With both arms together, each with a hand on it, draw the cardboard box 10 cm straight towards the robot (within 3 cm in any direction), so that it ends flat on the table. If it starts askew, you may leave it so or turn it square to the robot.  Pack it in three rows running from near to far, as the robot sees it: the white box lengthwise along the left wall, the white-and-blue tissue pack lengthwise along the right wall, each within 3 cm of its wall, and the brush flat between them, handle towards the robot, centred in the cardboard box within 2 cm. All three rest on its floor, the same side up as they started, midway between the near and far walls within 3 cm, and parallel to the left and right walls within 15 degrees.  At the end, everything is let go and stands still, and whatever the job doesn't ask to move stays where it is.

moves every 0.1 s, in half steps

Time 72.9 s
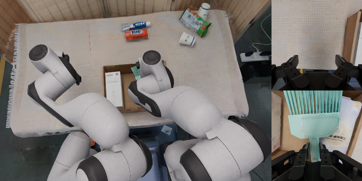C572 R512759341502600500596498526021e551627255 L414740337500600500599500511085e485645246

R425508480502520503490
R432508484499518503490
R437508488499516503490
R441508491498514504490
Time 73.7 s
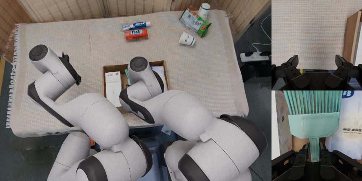C572 R501760337502600501599498516021e549627255 L414740337500600500599500511085e485645246

R454506499498510504490
R454506499498510504490
R458504501498508504490
R465504501498506504490
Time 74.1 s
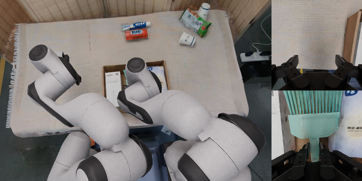C572 R499760336502600501599498513021e548627255 L414740337500600500599500511085e485645246

R471504503
R473504503
R474504505
R474504505
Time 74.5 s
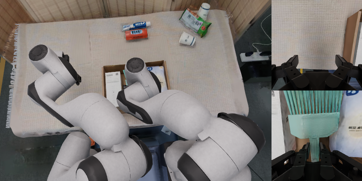C572 R498760336502600501599498512021e548627256 L414740337500600500599500511085e485645246

R476504504
R483502504
R492502503
hold
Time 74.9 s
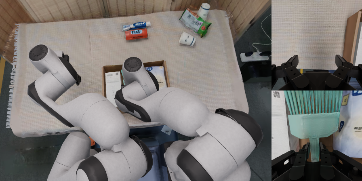C572 R495760336500600500599500511021e548627258 L414740337500600500599500511085e485646246

R504500502
R503498501
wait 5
R503498501
R503498501
R503498501
R503498501
R503498501
R504498499
hold
hold
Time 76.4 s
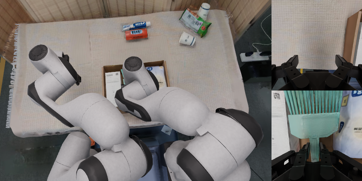C572 R495760336500600500599500511021e548627259 L414740337500600500599500511085e485646246

R503500498
R503502498
R503502498
R505520497
R507540496
R506568498
R503592501
R501584502
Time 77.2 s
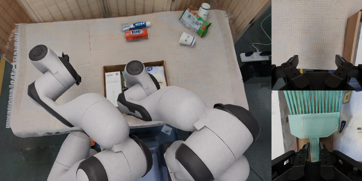C572 R496767335500600501599500512021e547628263 L414740337500600500599500511085e485646246

R498588504
R494584506
R492580510
R493562507
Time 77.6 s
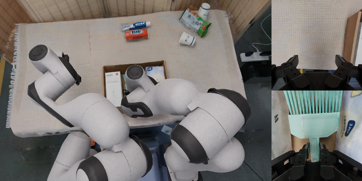C572 R497777335501600501599499513021e545630274 L414740337500600500599500511085e485646246

R493554507
R491546508
R490542511
R488540510
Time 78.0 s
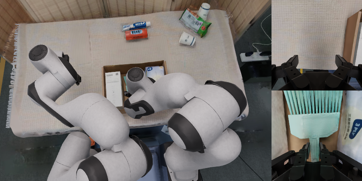C572 R498783335501600500599499512021e544631280 L414740337500600500599500511085e485646246

R486538512
R485536510
R482534509
R481532508
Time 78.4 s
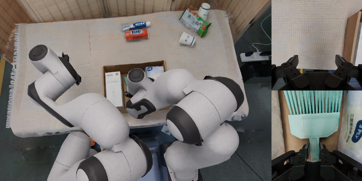C572 R498786335501600500599499512021e543633285 L414740337500600500599500511085e485646246

R481530508
R483524507
R483518507
R483514507
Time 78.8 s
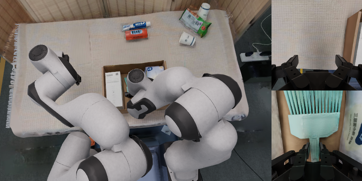C572 R498788335501600500599499512021e543634287 L414740337500600500599500511085e485646246

R483512507
R483510507
R484512508
R486510507
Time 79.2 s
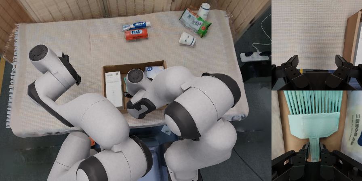C572 R497789336501600500599499512021e543634288 L414740337500600500599500511085e485646246

R491510504
R495506503
hold
hold
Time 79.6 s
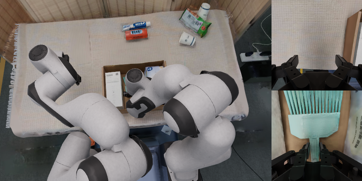C572 R496790336500600500599500511021e542635290 L414740337500600500599500511085e485646246

hold
hold
R502498499500498500514
R502498499500498500512
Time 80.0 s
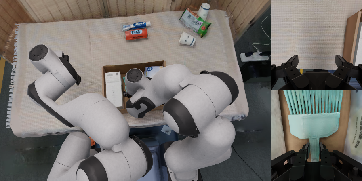C572 R496790336500600500599500511024e542635290 L414740337500600500599500511085e485646246

R502498499500498500512
R502498499500498500506
hold
hold
hold
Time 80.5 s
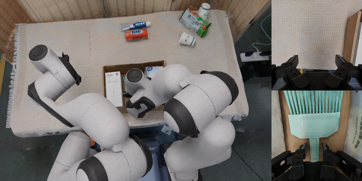C572 R496790336500600500599500511033e542635290 L414740337500600500599500511085e485646246

hold
hold
hold
hold
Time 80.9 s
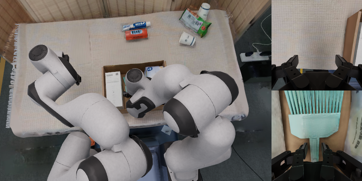C572 R496790336500600500599500512033e542635289 L414740337500600500599500511085e485646246

R502478499
R502458499
R503422498
R509390496
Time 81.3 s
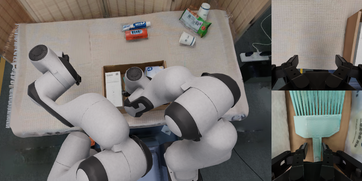C572 R494785337498600499599502512033e543633285 L414740337500600500599500511085e485646246

R514366496
R517352493
R520346490502502496514
R518346488502502496514
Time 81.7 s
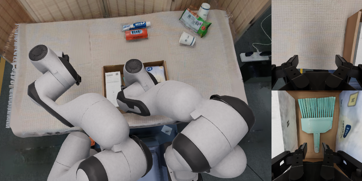C572 R495766338499600500599501512040e546628265 L414740337500600500599500511085e485646246

R513348487501502497540
R506350484499500498540
R502392484497500499538
R500434486498500501532
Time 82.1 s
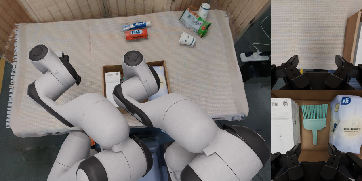C572 R496747338501600503599499512066e550628248 L414740337500600500599500511085e485646246

R500472486496502501524
R501494483494502502515
R500500486491502501507
R500500486494502502500
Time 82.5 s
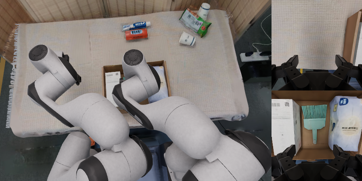C572 R496745337501600502599499512085e551628246 L414740337500600500599500511085e485646246

R500498488
R497498492
R498498497
hold
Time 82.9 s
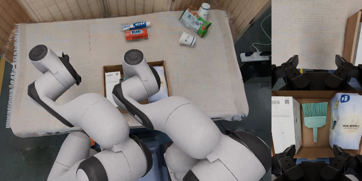C572 R496745336500600500599500511085e551628246 L414740337500600500599500511085e485646246

hold
hold
hold
hold
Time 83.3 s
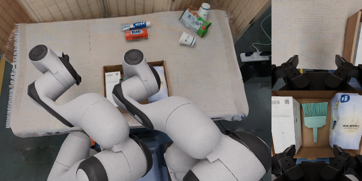C572 R496745336500600500599500511085e551628246 L414740337500600500599500511085e485646246

hold
hold
hold
hold
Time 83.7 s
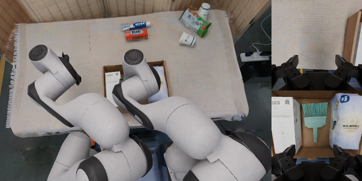C572 R496745336500600501599500511085e551628245 L414740337500600500599500511085e485646246

hold
hold
hold
hold
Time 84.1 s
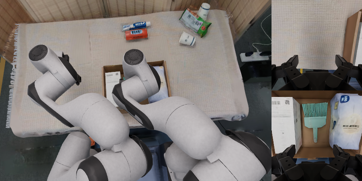C572 R496745336500600501599500511085e551628245 L414740337500600500599500511085e485646246

done
